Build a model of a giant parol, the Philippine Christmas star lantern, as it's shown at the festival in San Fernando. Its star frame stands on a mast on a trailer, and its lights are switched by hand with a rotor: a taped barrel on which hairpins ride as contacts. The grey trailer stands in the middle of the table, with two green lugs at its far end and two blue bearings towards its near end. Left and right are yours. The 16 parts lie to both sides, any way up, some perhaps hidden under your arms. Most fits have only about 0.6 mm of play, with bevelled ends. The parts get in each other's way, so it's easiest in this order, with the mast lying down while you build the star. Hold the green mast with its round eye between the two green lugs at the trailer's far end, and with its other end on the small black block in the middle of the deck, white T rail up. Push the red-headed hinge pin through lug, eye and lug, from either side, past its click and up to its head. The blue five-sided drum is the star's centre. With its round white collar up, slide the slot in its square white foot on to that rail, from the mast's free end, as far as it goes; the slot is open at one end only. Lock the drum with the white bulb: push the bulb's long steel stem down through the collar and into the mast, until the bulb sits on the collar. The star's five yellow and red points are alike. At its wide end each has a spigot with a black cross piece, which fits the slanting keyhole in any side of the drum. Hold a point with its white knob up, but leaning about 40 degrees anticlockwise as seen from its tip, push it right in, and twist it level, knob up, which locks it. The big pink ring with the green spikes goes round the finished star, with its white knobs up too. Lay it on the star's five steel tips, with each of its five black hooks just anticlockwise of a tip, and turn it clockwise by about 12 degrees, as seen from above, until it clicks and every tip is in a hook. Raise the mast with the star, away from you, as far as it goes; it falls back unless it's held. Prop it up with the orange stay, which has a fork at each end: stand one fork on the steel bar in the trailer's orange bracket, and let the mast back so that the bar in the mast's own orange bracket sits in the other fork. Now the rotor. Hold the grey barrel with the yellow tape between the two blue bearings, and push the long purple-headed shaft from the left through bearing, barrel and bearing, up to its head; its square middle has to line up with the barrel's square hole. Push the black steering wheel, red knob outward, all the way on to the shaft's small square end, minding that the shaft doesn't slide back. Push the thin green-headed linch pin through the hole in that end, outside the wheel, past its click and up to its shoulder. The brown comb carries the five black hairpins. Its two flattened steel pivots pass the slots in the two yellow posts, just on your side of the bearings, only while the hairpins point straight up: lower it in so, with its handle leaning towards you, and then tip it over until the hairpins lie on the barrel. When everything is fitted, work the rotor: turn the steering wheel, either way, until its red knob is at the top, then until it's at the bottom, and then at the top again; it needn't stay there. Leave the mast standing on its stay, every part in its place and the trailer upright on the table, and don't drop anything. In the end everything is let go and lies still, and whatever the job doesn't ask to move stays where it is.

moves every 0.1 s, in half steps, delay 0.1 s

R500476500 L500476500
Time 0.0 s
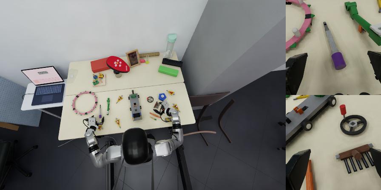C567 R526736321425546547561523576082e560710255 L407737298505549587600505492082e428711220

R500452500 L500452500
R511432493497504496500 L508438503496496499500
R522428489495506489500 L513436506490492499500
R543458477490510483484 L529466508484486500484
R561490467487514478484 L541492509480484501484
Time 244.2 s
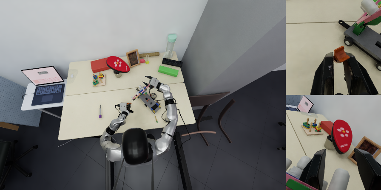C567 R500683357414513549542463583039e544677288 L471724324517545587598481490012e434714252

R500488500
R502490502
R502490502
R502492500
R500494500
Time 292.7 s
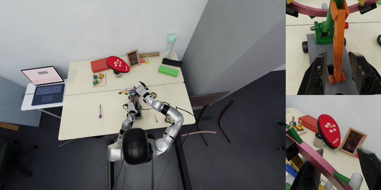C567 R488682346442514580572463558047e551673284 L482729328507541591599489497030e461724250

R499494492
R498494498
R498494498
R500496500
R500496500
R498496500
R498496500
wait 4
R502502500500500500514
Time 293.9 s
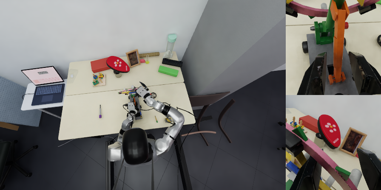C567 R488682345442513580572463558047e552672284 L482729328507541591599489497030e461724250

R506508501500500500514
R506510501498498500507
R510514501
R512518500
R512516500
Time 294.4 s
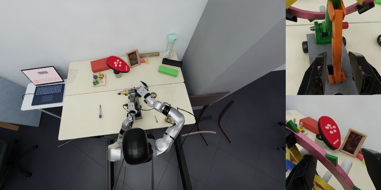C567 R490681345441512580573465559060e553673283 L482729328507541591599489497030e461724250

R511514495
R511514493
R515516492
R513512490
R512510487
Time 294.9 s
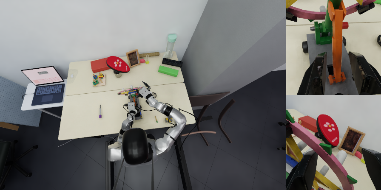C567 R492682344442512580573464558060e555673282 L482729328507541591599489497030e461724250

R508510485
R510510485
R510510485
R510512487
R510512487
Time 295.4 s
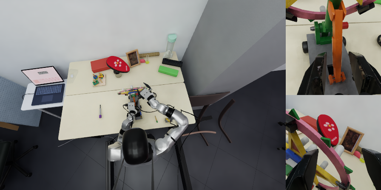C567 R494681342441511580573464558060e557672279 L482729328507541591599489497030e461724250

R512512487
R512510485
R510512485
R510512485
R510512487
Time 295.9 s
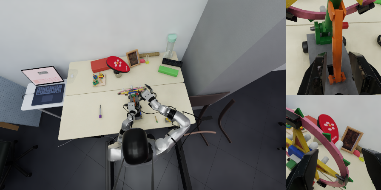C567 R496681338441511580572464558060e560671277 L482729328507541591599489497030e461724250

R512512487
R512512487
R512512487
R510512485
R512514485
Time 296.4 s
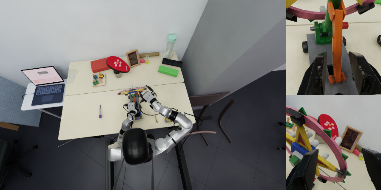C567 R498680336441511580572463558060e562670275 L482729328507541591599489497030e461724250

R510514487
R507514493
R504514497
R504516501495502495500
R504516501495502495500
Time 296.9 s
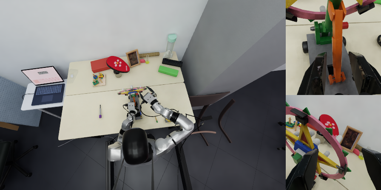C567 R499680334441511580572464559060e563670273 L482729328507541591599489497030e461724250

R504516501497502496500
R502516500
R502512500
R502508500
R500508500
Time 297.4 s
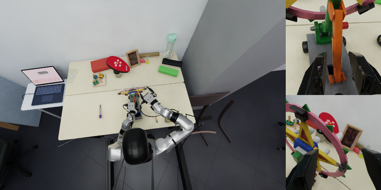C567 R500681334441513580572464559060e563670273 L482729328507541591599489497030e461724250

R500506500
hold
hold
hold
hold
R512502487498496500500 L500492482500504500514
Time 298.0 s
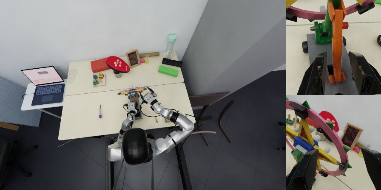C567 R500682334442513580572463559060e564670272 L482729328507541591599489497030e460724250

R521504476496494498500 L499484464500510500514
R530518472491484493500 L474494452499508504507
R530532473487478488500 L450506451499502506500
R531536480487478488500 L445510459499498506500
R532540484485478488500 L442510466499498506500
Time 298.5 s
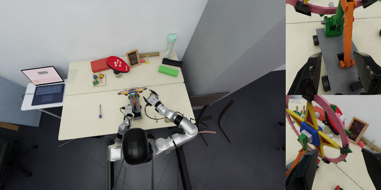C567 R506686329436522574565463567060e567668266 L476728321508541591600492495043e456725244

R534544488485478490500 L433516469499496508500
R539546491483478490500 L425520470497494508500
R527530495489486493500 L450510480
R531528496489486493500 L450508482498494504500
R537536493487482492500 L439512476497492506500
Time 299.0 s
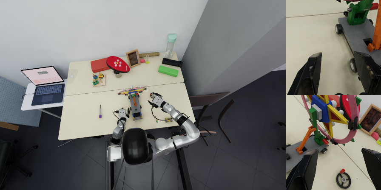C567 R512696327428535560551467580060e569668262 L463731315503542591600497498043e448725236

R547546494485480492500 L421518470495492509500
R535528496491488495500 L446510479497494506500
R535528496491486495507 L444508479497494506500
R537534491487482494507 L435510474495492507500
R551544492483480492500 L420514466493490509500
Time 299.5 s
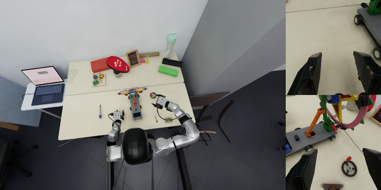C567 R520704325423544546538474589064e569669262 L450734310497545589600503502043e442723229

R535528494489486495500 L444506479497492506500
R537528491491488493500 L440506476497492508500
R543534481489484491500 L431508471495492509500
R553542478485480488500 L414512463490490513500
R538526487491486491500 L439506476495492509500
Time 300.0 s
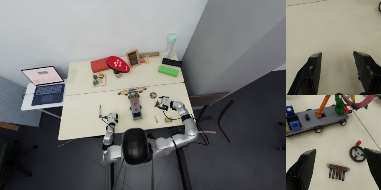C567 R529714321421555528521482596066e569672264 L435736303488549587599510507043e437718221

R541526481493488489500 L437506474495490509500
R544532469492486485500 L428506467493490511500
R553542462488484482500 L412508461490488513500
R536526474494488487500 L435504474495492509500
R536526470494490485500 L433506475495490511500
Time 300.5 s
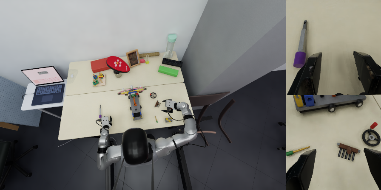C567 R538721315425564515509487599066e569674265 L423738298482552584598516512043e433714216

R539530459492490481500 L421508472492490515500
R551536450491488477500 L404510466488488519500
R535524464494492485500 L429506475492490513500
R533526460494490483500 L456500484495494509500
R540528455493492479500 L477498491499496506500
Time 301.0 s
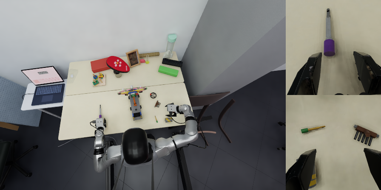C567 R544727307432573506500491600066e570674263 L412740294475554581596523514043e431711214

R541530449493490477500 L481498490498496504500
R527522463494492483500 L481498490498496504500
R522522469494494487500 L483498490498496504500
R522520472493494489500 L487500492
R524520473493494489500 L493500495
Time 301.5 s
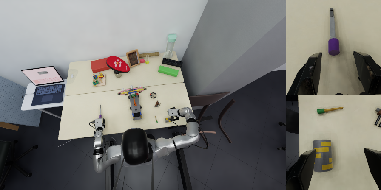C567 R550732299442582498491496600066e571672260 L410739293474554580596524515043e431710214

R521516476495496491500 L494500497
R518512482495498491500
R516510484495500493500
R516510484495500493500
R516510484497500494500
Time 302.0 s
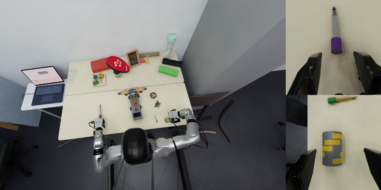C567 R553735295448585493486500599066e571673260 L410739293473554580596525516043e431710214

R516510484497498494500
R512506487
R509504491
R509502493
R507502495
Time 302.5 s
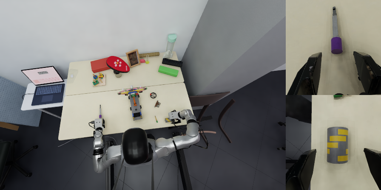C567 R554736294450586491484502599066e571673260 L409739293473554580596525516043e431710214

R506500497
R508500497
R506500497
hold
hold
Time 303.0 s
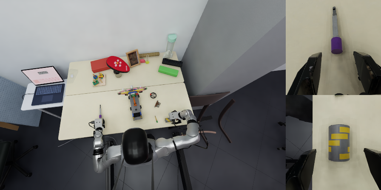C567 R555737293451586491485502599066e571672260 L409739293473554580596525516043e431710214

hold
hold
R494514499 L497512510
R490528499502502500500 L494520515
R490528499 L496520518
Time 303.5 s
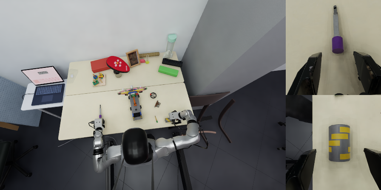C567 R555738293450586492486501599066e571673260 L408741294472554579595525516043e431711215

R490526497 L498518516
R490522499502500498500 L498514516502502496500
R490522497 L500512518
R492518497 L502510514
R492518497 L502508514
